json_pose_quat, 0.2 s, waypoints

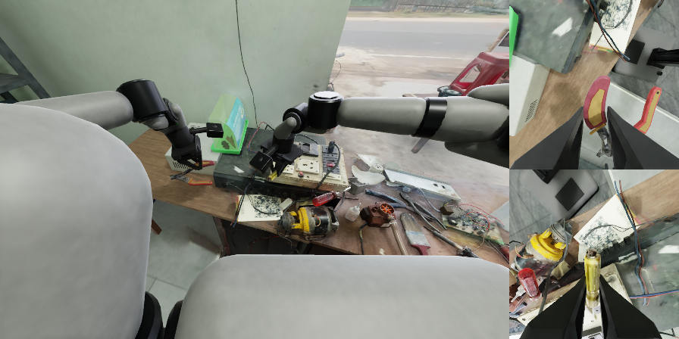R 436 -6 209, -6 6 -100, 66 75 0, 15. L 448 233 232, 6 -20 -98, -96 -28 0, 29. Base. Camera 64 58 606, 69 1 -72, 1 -100 0
{"right": {"position": [0.436, -0.006, 0.209], "rotation": [0.039, -0.352, -0.935, -0.016], "gripper": 0.015}, "left": {"position": [0.448, 0.233, 0.232], "rotation": [0.062, 0.796, -0.596, 0.082], "gripper": 0.029}, "base": [0.000, 0.000, 0.000]}

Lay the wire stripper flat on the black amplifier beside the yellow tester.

{"right": {"position": [0.459, 0.027, 0.207], "rotation": [0.022, -0.260, -0.965, -0.011], "gripper": 0.008}, "left": {"rotation": [0.061, 0.797, -0.596, 0.082], "gripper": 0.018}}
